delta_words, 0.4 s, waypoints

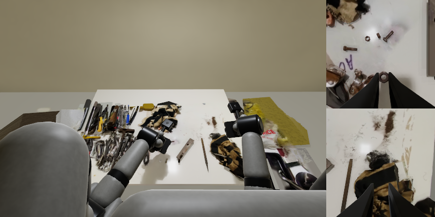R 296 597 444, -7 84 53, 99 0 13, 18. L -1 683 422, 27 88 39, 83 0 -56, 12. Base. Camera 738, 0 71 70, 100 0 0

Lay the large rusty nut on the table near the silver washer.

R right 0 open 1 L left 20 down 2 near 84 tipnear 1 close 12 B500500500
